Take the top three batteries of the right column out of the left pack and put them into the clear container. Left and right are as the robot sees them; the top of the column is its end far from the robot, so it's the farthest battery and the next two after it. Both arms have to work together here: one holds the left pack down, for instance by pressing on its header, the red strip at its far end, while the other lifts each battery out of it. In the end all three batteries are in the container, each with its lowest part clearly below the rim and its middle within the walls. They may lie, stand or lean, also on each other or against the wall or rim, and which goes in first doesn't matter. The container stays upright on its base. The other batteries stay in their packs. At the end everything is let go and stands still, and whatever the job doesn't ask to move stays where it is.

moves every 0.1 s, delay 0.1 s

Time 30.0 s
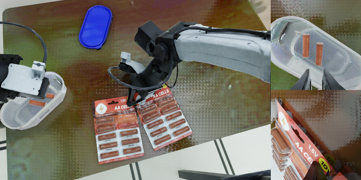C569 R504634291447570452554571545000 L443614288518598500490502400017

R531553498503500478500 L549496475497490488500
R531553498503500478500 L549498478499490489500
R531553498503500478500 L549497483501489489500
R531553498503500478500 L549497485503489489500
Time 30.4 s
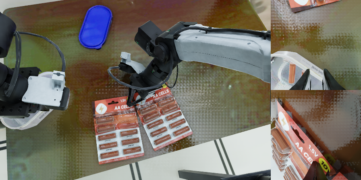C569 R504634291447570452554571545000 L457614280526597497496498400017

R531553498503500478500 L548497487503488489500
R531553498503500478500 L548497488503488489500
R531553498503500478500 L549497489503488489500
R531553498503500478500 L548497489503488488500
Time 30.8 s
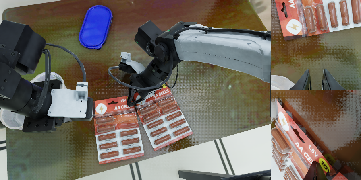C569 R504634291447570452554571545000 L470614274532595499503498400017

R531553498503500478500 L549499490503488488500
R531553498503500478500 L549502491503487487500
R531553498503500478500 L548503494503487487500
R531553498503500478500 L542506498503489488500
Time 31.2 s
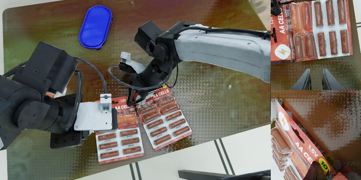C569 R504634291447570452554571545000 L484616268537593501511497401017

R531553498503500478500 L537506503504491490500
R531553498503500478500 L531505505504493491500
R531553498503500478500 L526505505504495493500
R531553498503500478500 L520507505503496494500
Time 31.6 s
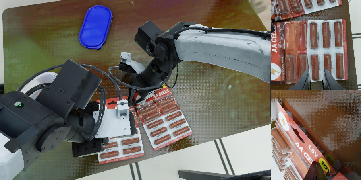C569 R504634291447570452554571545000 L493619266542591504517497402017

R531553498503500478500 L516509505503497496500
R531553498503500478500 L513510505502498497500
R531553498503500478500 L512509505503499497500
R531553498503500478500 L512509505503499497500
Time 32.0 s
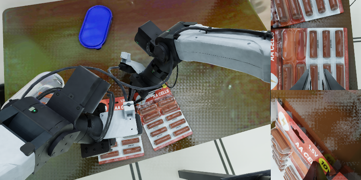C569 R504634291447570452554571545000 L497622266544590505519496402017

R531553498503500478500 L511509504503499497500
R531553498503500478500 L511508504503499498500
R531553498503500478500 L508505504503499498500
R531553498503500478500 L507503504503500498500
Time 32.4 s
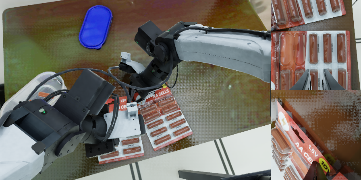C569 R504634291447570452554571545000 L498624266544590506519497402017

R531553498503500478500 L505502504503500498500
R531553498503500478500 L505502503502500498500
R531553498503500478500 L505501503502500498500
R531553498503500478500 L505501503502500498500
R531553498503500478500 L505501503503500498500
R531553498503500478500 L505501503503500498500
R531553498503500478500 L505501503503500497500
R531553498503500478500 L505501503502500498500
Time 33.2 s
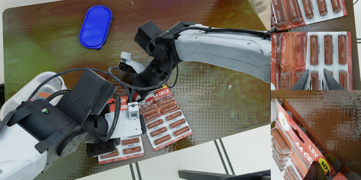C569 R504634291447570452554571545000 L499625267544590506520497402017

R531553498503500478500 L505501502502500498500
R531553498503500478500 L505500502502500498500
R531553498503500478500 L505500502502500498500
R531553498503500478500 L505500502502500498500
R531553497503500478500 L505500502502500498500
R531553498503500478500 L505500502502500498500
R531553498503500478500 L504500502502500498500
R531553498503500478500 L503501502
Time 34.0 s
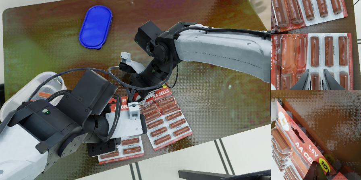C569 R504634291447570452554571545000 L499625267544589507519498402017

R531553498503500478500
R531553498503500478500
R531553498503500478500
R531553498503500478500
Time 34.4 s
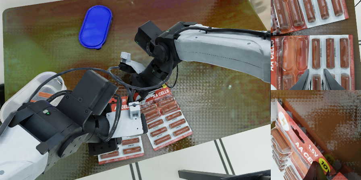C569 R504634291447570452554571545000 L500625268545589508519498402017

R531553498503500478500
R531553498503500478500
R531553498503500478500
R531553498503500478500
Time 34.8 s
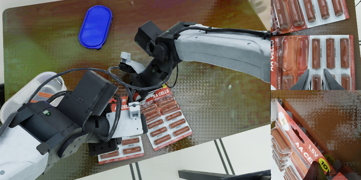C569 R504634291447570452554571545000 L500625268545589508520499402017

R531553498503500478500 L504508500
R531553498503500478500 L508517501
R531553498503500478500 L510521501
R531553498503500478500 L511520503
R531553498503500478500 L510513506
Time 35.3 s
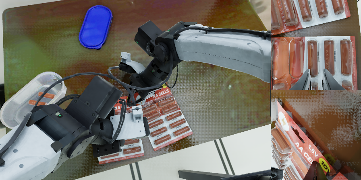C569 R504634291447570452554571545000 L502630266544589505519497402017

R531553498503500478500 L509509508503498498500
R531553498503500478500 L507510505
R531553498503500478500 L505511504501499500500
R531553498503500478500 L499515502499499503500
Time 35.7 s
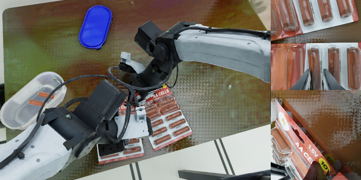C569 R504634291447570452554571545000 L504634268546589507520498402017

R531553498503500478500 L491521500497499506500
R531553498503500478500 L490521500497499507500
R531553498503500478500 L490520499497499507500
R531553498503500478500 L490520499498499507500
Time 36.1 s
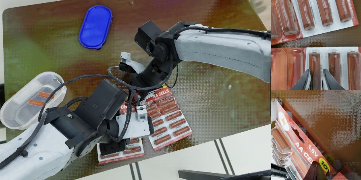C569 R504634291447570452554571545000 L505634268547588507520497402017

R531553498503500478500 L490519499498499507500
R531553498503500478500 L490519499498499507495
R531553498503500478500 L490520499498499507495
R531553498503500478500 L490520499498499507495
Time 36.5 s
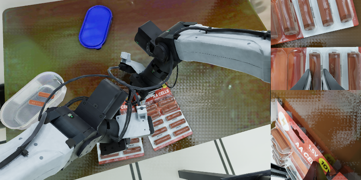C569 R504634291447570452554571545000 L505634268547588507520497402015

R531553498503500478500 L490519498498500507493
R531553498503500478500 L490519498498500507495
R531553498503500478500 L490519498498500507495
R531553498503500478500 L495510499500500504505
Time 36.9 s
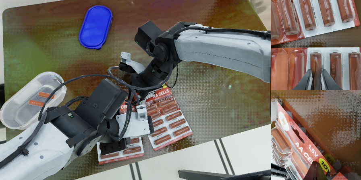C569 R504634291447570452554571545000 L505634268547588507520497402013

R531553498503500478500 L501501500502500502500
R531553498503500478500 L503491500
R531553498503500478500 L504481501
R531553498503500478500 L497464501501503505500
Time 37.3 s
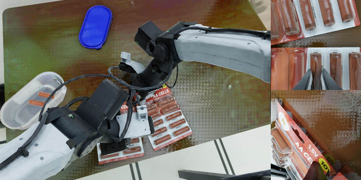C569 R504634291447570452554571545000 L505634268546588508521498402013

R531553498503500478500 L491448501500506506500
R531553498503500478500 L478447503501508506500
R531553498503500478500 L463458502501509507500
R531553498503500478500 L452475499498509510500
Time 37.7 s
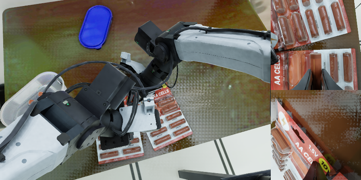C569 R504634291447570452554572545000 L504621271543590508516501401013

R531553498503500478500 L449486498497509510500
R531553498503500478500 L452487500499511508500
R531553498503500478500 L453488502500511507500
R531553498503500478500 L453487503501511506500
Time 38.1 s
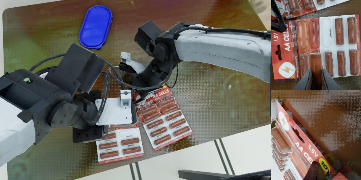C569 R504634291447570452554572545000 L489619272535594503512498401013

R531553498503500478500 L454485505502511506500
R531553498503500478500 L455486505502511506500
R531553498503500478500 L454487504501511507500
R531553498503500478500 L453488504501512507500
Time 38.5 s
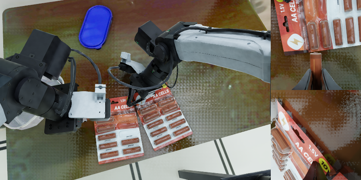C569 R504634291447570452554572545000 L475618276531595502506500400013

R531553498503500478500 L453490503500511507500
R531553498503500478500 L453492502499511507500
R531553498503500478500 L453494501498512508500
R531553498503500478500 L454495501497512508500
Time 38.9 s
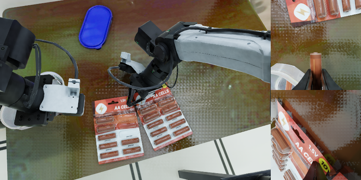C569 R504634291447570452554572545000 L461616279525597502500503400013

R531553498503500478500 L455494501497511507500
R531553498503500478500 L458494500497511506500
R531553498503500478500 L463494499497510506500
R531553498503500478500 L470494497497509505500
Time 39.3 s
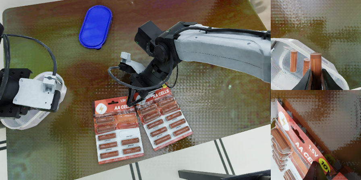C569 R504634291447570452554572545000 L447615282519598501493502400014

R531553498503500478500 L478495495497507504500
R531553498503500478500 L482495495496506503500
R531553498503500478500 L484495495496505503500
R531553498503500478500 L485495496497504502500
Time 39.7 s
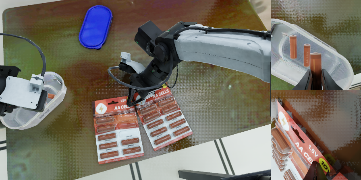C569 R504634291447570452554572545000 L441615283516599500488502401014

R531553498503500478500 L486495494497504502500
R531553498503500478500 L486495494496503502500
R531553498503500478500 L487494495496503502500
R531553498503500478500 L487495495496503501500
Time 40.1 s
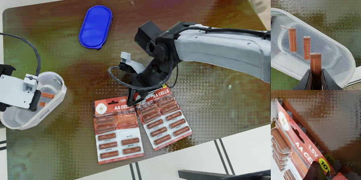C569 R504634291447570452554572545000 L437615284514599500486502401014

R531553498503500478500 L490495493496502501500
R531553498503500478500 L493495492496502501500
R531553498503500478500 L496495492496502501500
R531553498503500478500 L497495493497501500500
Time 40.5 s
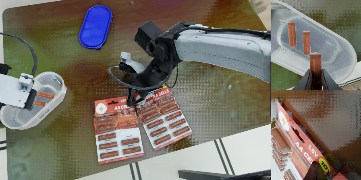C569 R504634291447570452554572545000 L435615284513599500485502401014

R531553498503500478500 L497495493497501500500
R531553498503500478500 L497495493497501500500
R531553498503500478500 L497495493497501500500
R531553498503500478500 L497495493497501500500
R531553498503500478500 L497495493497501500500
R531553498503500478500 L497495493497501500500
R531553498503500478500 L498495494
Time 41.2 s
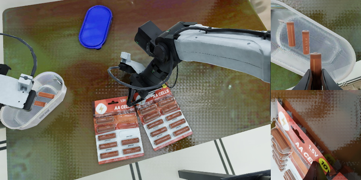C569 R504634291447570452554572545000 L434615284513599499484501401014

R531553498503500478500 L498496495
R531553498503500478500 L498496495
R531553498503500478500 L498496495
R531553498503500478500 L498496495
R531553498503500478500 L498496496
R531553498503500478500 L498496495
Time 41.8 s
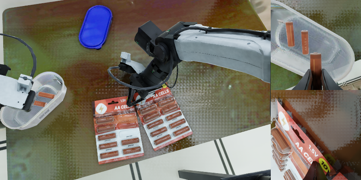C569 R504634291447570452554572545000 L434615283513599499483501401014

R531553498503500478500 L498497496
R531553498503500478500 L499498496
R531553498503500478500 L499498497
R531553498503500478500 L499497497
R531553498503500478500 L499498497
R531553498503500478500 L499498497
R531553498503500478500 L499498497
R531553498503500478500 L499498497
R531553498503500478500 L499498497
R531553498503500478500 L499498497
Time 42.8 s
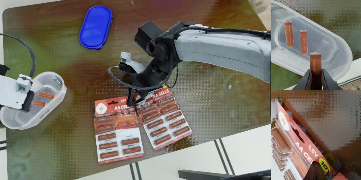C569 R504634291447570452554572545000 L434614283513599498483500401014

R531553498503500478500 L499498498
R531553498503500478500
R531553498503500478500
R531553498503500478500
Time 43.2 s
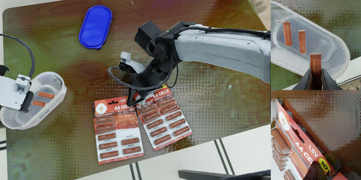C569 R504634291447570452554572545000 L434614282513599497483499401014

R531553498503500478500
R526544498503500482500 L501511500
R521534499502500485500 L502522499
R516524500502501489500 L504534499500499500500
R510514501502501493500 L505542499
R505503501501501496500 L504538504
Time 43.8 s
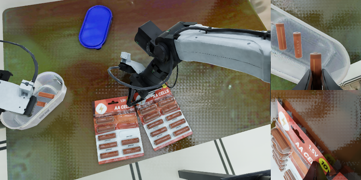C569 R504634291447570452554572545000 L434619281513599495483497401014

R499493502501501500500 L503532506
R501479503 L503525508503499500500
R504465504501501500500 L504523506503499500500
R504466504 L505518504
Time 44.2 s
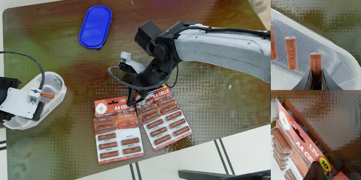C569 R504633290447570452554572544000 L434628281513599495484497401014

R511458505504505500514 L505513502
R519453504506508499510 L504508503
R519459505505508498506 L504506502
R527464506506512496512 L504506500500499500514
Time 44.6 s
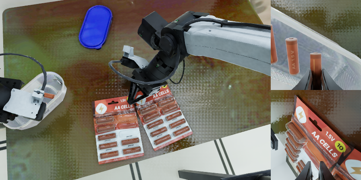C569 R506623290445570454555571544011 L434630282512599497484499401014

R534471505506515493513 L504506499
R531480503504514493508 L504506500
R533474507507516494515 L503493500500499500490
R535472508508518493515 L501480500500500500495
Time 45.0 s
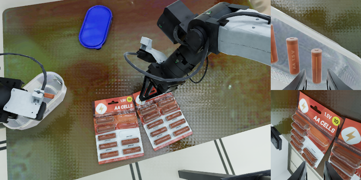C569 R514615290444574462562568539026 L434630282512599497484499401025

R538473506508518493522 L499466500501500500494
R534473508508517494514 L498459500
R528479507506514494508 L499459496502500500500
R525487505504512494500 L500465493
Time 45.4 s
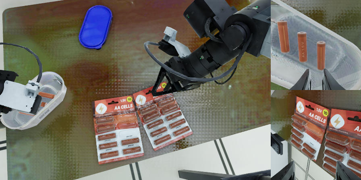C569 R524607291442578476570563533050 L434622284512599499484501401017

R518493504503509495500 L500478492
R517493503503508495508 L501482493500500500540
R514492503504507496508 L501484494501500500540
R515491503504507497505 L500482496503500500525
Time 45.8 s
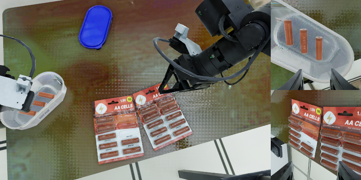C569 R528605291443580480574560529056 L434615283512599498484500401045

R514491504504506497500 L500481498504500500500
R513492504504506497500 L500483499504500500500
R512493504504506497500 L501484499503500500500
R512492504504505498500 L501485499503500500500
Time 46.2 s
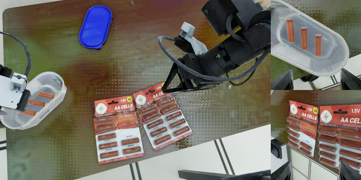C569 R530604291444581483576559527059 L433611283512599500484502401059

R512491504504505498500 L501485499503500500500
R511493504504505498500 L501488499503500500500
R509494503504504498500 L501490499
R508495503504504498500 L501493499
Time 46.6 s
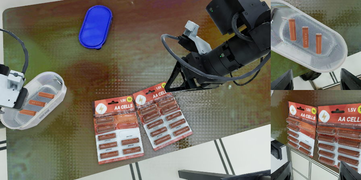C569 R531603291444581484577558526059 L433609283512599501484502401059

R507495503503503499500 L501494499
R507496503503503499500 L501494500503500500500
R507495503503503499500 L501494500503500500500
R506495503503503499500 L501494500503500500500
R506495503503503499500 L501494500503500500500
R506495504504503499500 L501494500503500500500
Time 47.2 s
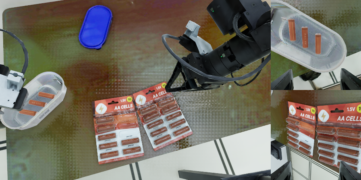C569 R531603291444582484578558525059 L433608283512599501484502401059

R506495504504503499500 L501495500
R506495504504503499500 L501498500
R506495504504503499500
R506495504504503499500
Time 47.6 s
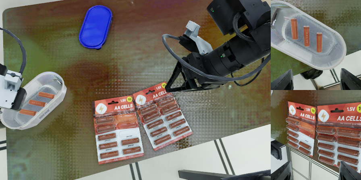C569 R532603291444582485578558525059 L433607283511599503484505401059

R505496504503502499500
R503498503
R502500502
hold
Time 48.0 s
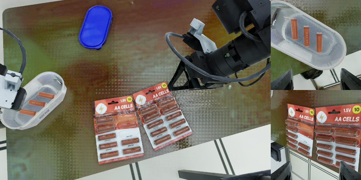C569 R533601292445582488579556525059 L433607283511599503484505401059

hold
hold
hold
hold
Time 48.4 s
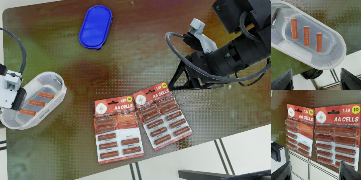C569 R533601292445583488579556525059 L433607283511599503484505401059

hold
hold
hold
hold
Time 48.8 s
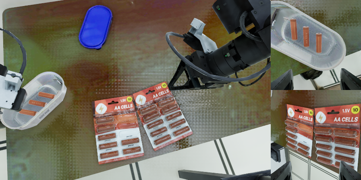C569 R533601292445583488579556525059 L433607282512599503484505401059

hold
hold
hold
hold
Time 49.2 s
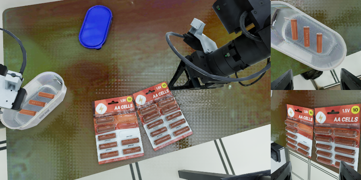C569 R533601292445583488579556525059 L433607283512599503484505401059

done
